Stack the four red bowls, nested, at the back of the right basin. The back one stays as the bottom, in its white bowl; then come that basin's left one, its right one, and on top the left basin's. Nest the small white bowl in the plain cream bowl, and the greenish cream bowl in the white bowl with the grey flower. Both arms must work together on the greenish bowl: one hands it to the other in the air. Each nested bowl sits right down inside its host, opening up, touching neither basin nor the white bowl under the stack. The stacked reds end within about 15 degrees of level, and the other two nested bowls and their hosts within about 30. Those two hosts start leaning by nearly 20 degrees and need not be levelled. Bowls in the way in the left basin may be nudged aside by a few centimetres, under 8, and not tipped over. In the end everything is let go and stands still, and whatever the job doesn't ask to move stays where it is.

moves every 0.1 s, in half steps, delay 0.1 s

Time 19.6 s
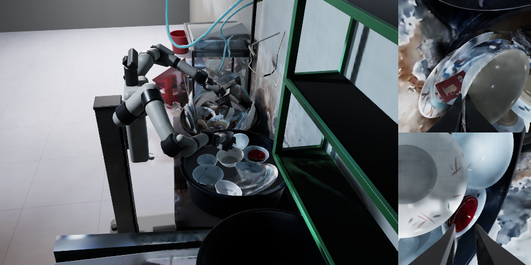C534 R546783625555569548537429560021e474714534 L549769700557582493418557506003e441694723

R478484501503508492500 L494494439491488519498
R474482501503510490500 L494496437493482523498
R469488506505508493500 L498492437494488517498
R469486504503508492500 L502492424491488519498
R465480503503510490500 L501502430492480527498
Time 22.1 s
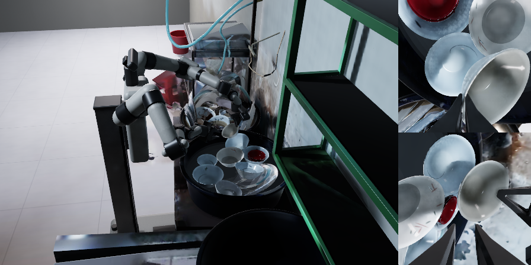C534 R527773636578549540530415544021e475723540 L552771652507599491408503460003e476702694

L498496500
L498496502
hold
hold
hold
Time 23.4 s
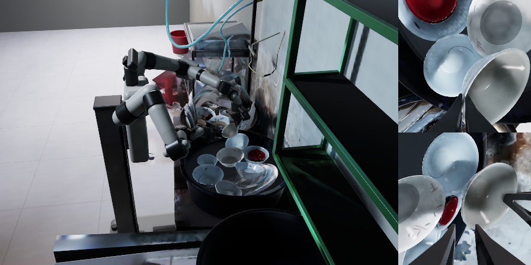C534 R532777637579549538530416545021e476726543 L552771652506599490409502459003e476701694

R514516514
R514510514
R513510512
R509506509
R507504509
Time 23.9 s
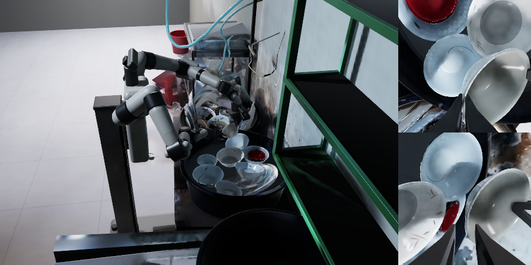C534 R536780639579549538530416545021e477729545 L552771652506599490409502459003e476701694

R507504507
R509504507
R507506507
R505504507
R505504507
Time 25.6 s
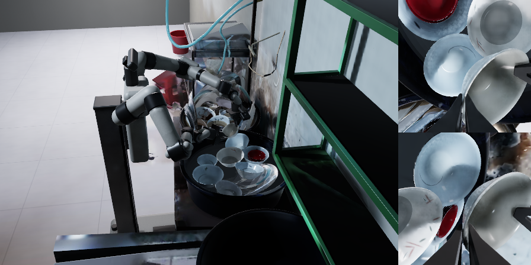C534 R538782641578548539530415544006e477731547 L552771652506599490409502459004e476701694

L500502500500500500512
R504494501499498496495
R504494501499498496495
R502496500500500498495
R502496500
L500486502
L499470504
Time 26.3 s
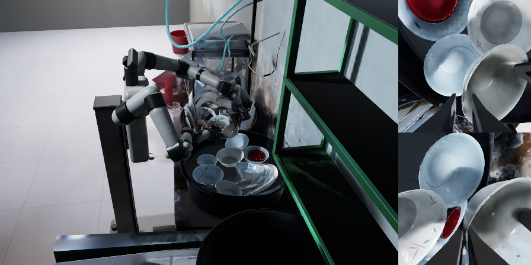C534 R538783641578549539531416544005e477731547 L552770652506599490409502459016e476701694

L499478524502506498500
L500494542503510496500
R506498485495498505495 L502516563504514497500
R512498471493498509495 L498532572504516497500
R514496468493500507495 L498528556504512499500
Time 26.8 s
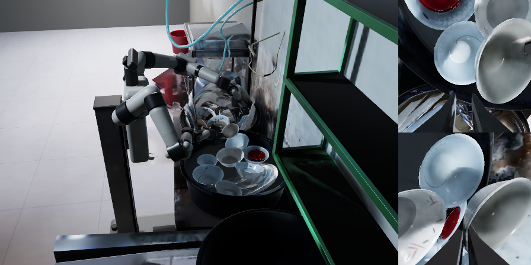C534 R538783640576551540532417545005e477730546 L553768660509599491406505466016e473698698

R518498458492498511495 L498530558504514499500
R517502450489496519495 L502530559504520497500
R526496439488500515495 L499534566504516497500
R524494441488498515495 L496538576506514497500
R515498446487496520495 L499538570504518497500
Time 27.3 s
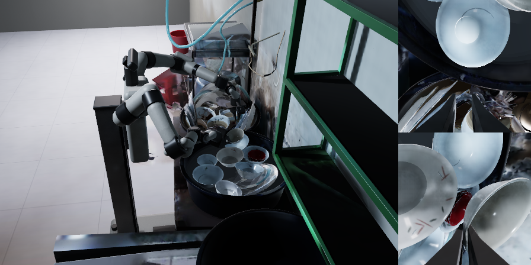C534 R543782629569562537540425553005e476720539 L554774674510599492402509480016e468699705

R520496444487498518495 L501534569504518497500
R524494443487498518495 L500534573507516495500
R522498440487496520495 L503532571505518493500
R525498437485498518495 L505528567505516495500
R525498437485498518495 L503532571505514495500
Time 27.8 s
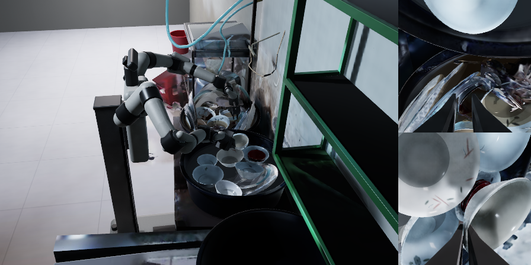C534 R547782617555577532549439562005e474710534 L554782690513599493401512497016e463701709

R520500440485496522495 L503534567505518495500
R522498444485498518495 L502532563504516497500
R524496443488498517495 L500532557503514496500
R519498448490498517495 L502528545503512496500
R519498446490500513495 L501528538503510496500
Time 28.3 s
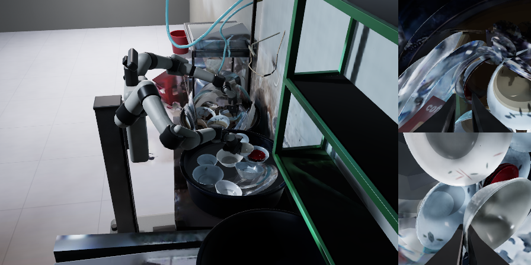C534 R552782604540588524555455571005e474703533 L555789705516599495402516510016e462705711

R514496459493500509495 L501524526503510496500
R510502469494498511495 L505522509500510498500
R508506473494498511495 L506522501500508498500
R509508477493500509495 L504522497500506498500
R503506492495498507495 L503520496500506498500
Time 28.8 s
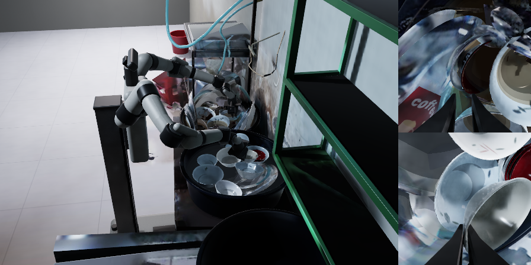C534 R555783593532593518558466574005e474702533 L555794711517598495403518516016e463708710

R504502499499498508495 L502516498
R505500493499500506495 L502514498500504498500
R505502493497500506495 L502514498500506498500
R503504494497498506495 L502514498
R505502495497498506495 L502514498500504498500
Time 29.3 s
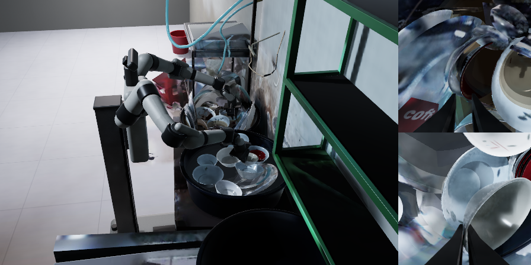C534 R556784591527595515559472576005e475702534 L556797711518598495404518519016e464710709

R503500496 L502508498
L501506496
R499498506 L502502498
R499498506
R499498504
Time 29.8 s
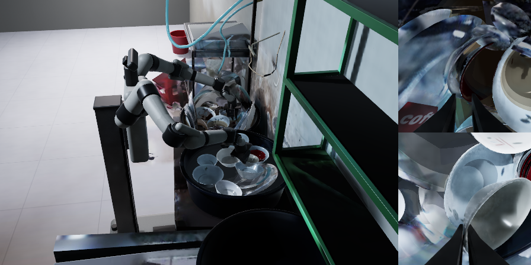C534 R557785590525596514559474577005e476702535 L556798711518598495404519520016e465711709

L500504498
L500502498
hold
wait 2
R502512500 L500506498
R502526500 L500514498
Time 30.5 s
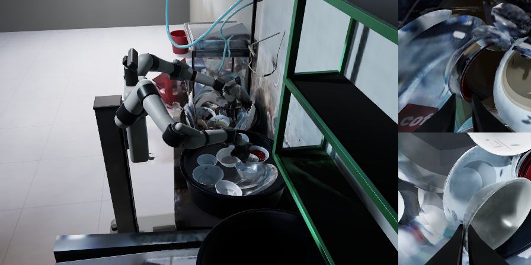C534 R557784591525596514559473576005e476703535 L556798711519598495404519521016e465712708

R502544502498498498495 L503520496
R497558504 L503522496
R497562504496498497495 L503520496
R497562504496496497495 L503518496
R497552504 L502516498
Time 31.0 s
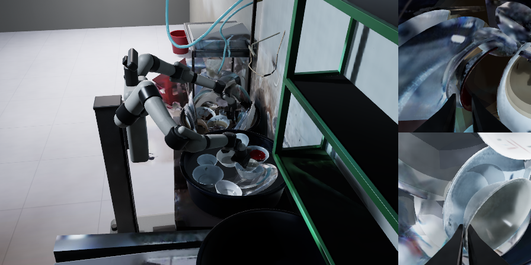C534 R558794591526596513558474578005e478708537 L557802711519598495404519521016e466714706

R496542501 L503514496
R498530502 L501512496
R498526502 L501512496
R498522502 L500510500
R496518499 L502508500
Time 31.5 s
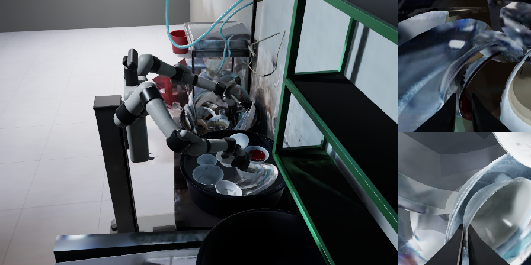C534 R558801591526596512557474578005e479712539 L557805710519598495404519521016e468716705

R496514497500500500514 L502504498500500502483
R496510497500500500508 L500502498500500502483
R496508497500500498506 L496502497500500502495
R497508496 L496502497
R496510497
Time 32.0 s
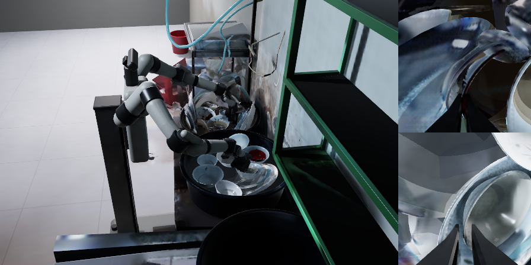C534 R558802592526596513557474578013e479713539 L558806710519598495404520521004e468717704

R496508497
R494494497 L496490501496500485496
R492480497 L494480503492500471496
R493472493 L491474507489498464496
R497468490 L490472513491498464496
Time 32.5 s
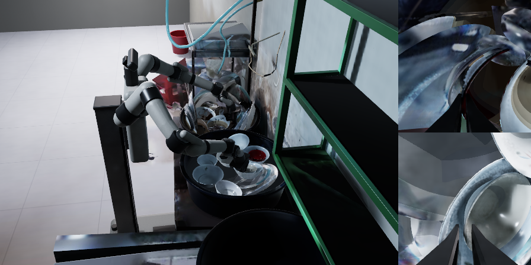C534 R556802592526595513556473579013e479712538 L557803709531595491408533521004e463715709

R495466489498502500508 L492470511491498464496
R491466495498502500508 L492468515491496464496
R487470504503502496506 L492464513491496464496
R484472512505502493500 L492462511492498467496
R474472525507504491500 L499462508495498479496
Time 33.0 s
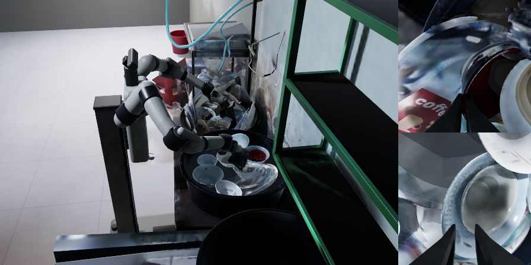C534 R554795592529595514556472578021e476708535 L556795710559579483423561517004e452711718

R471470534510504487500 L507460505497498490496
R470466540512504483500 L518456498502498502496
R470468540512506483500 L524450499505498511496
R471470538513506482500 L510438497504494519496
R473470539513504480500 L497430496501488520496
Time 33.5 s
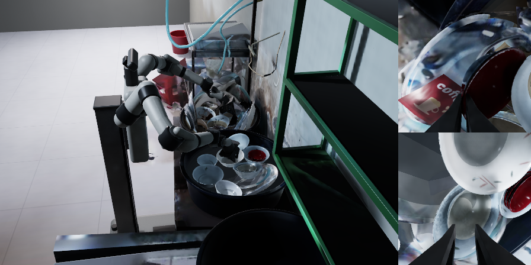C534 R546788603540589522555458572021e472705532 L557787710558580483421560515004e450707720

R471474536513504482500 L487428480499484520496
R471478534512504483500 L479436475499478520496
R478484525510504489500 L479456473498484516496
R481486522510504489500 L487468458496488514496
R481482524510504485500 L489476448498484516496
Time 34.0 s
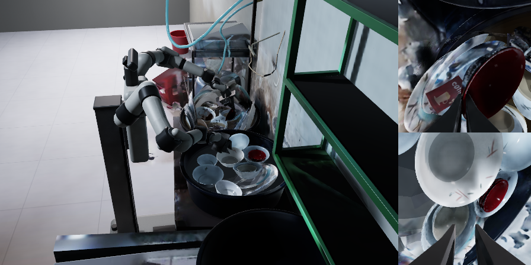C534 R540782612553580529550443565021e470705530 L553774703545589489411545503004e449696720

R474484529510502487500 L489476432498484518496
R478484527510502487500 L497476419496486516496
R482482528510504485500 L498478421496486516496
R478484529510504487500 L496484423496486516496
R473482539512502489500 L498490421496484518496
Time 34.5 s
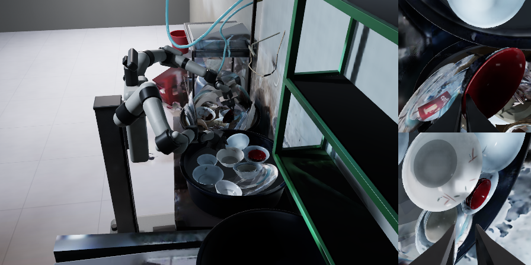C534 R535778617563570533545433559021e469708530 L550770688531595492405530488004e454694716

R472476541512502487500 L501494419496484518496
R475478539510502489500e514508518 L504494424496486516496
R478482541510502489500e519512523 L505496432498484516496
R490478543510502485500 L507500432498484518496
R495480540508502485500 L506500428496486516496
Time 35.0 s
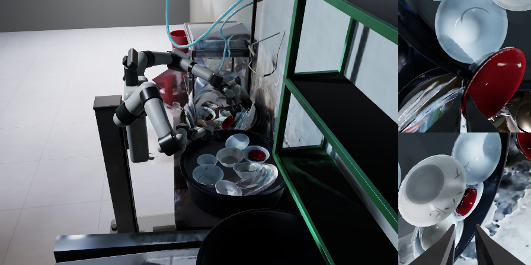C534 R528775626570561537540424552021e471712533 L550770670516598493405514474004e465696707

R493492525505500493500 L505496448497492510496
R495500522505500495500 L507494461497492508496
R501498520505502493500 L506496471499490508496
R497502522505502495500 L506496471499490508496
R497500520505500495500 L505494466497494506496
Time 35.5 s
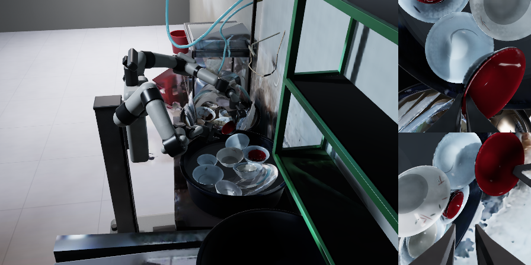C534 R528773632575554538534419547021e474717538 L550772659507599492406504466004e472698699

R500500514503500494500 L505494474499494504496
R501500510 L504494484499494504496
R499500510503502496500 L502494486
R499498508 L504496488500496502496
R499502508e509498509 L504494488
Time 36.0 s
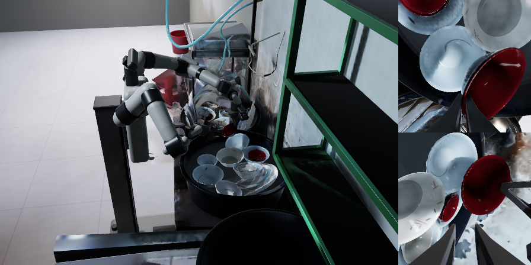C534 R528773635577551539532417545021e476720540 L551772654503600492407500463004e476699694

R501500506503500496500e509496509 L504494488500496502496
R503498506 L504494488500496502496
R501498504 L505494495
L504494499
L504492503
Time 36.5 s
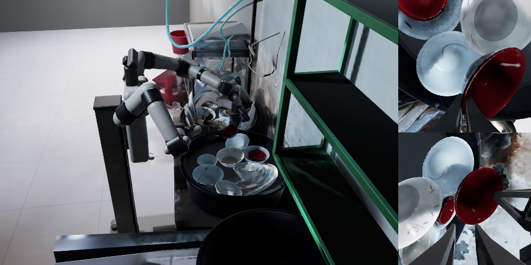C534 R527773637578548540530415544021e477721542 L551772652501600491408498462004e477699692

L504492503
L504494503
L502496500
hold
hold
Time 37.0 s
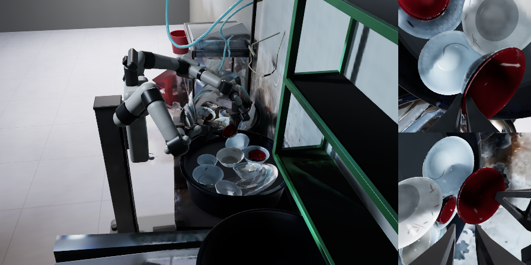C534 R527773637578548540530415544021e477721542 L551771652502600492408498461004e477699692

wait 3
R508508503
R516516504
R525526507
R523530511
R513524510
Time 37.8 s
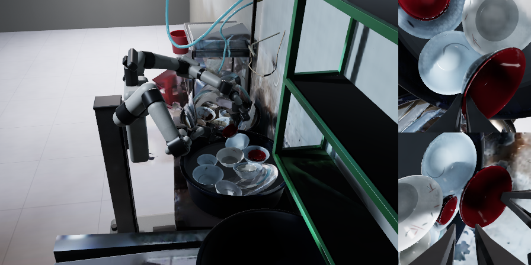C534 R532776637579548539530416544021e477723543 L551771652502600492408499461004e477699691

R513516512
R516510514
R515508512
R509508511
R507506509
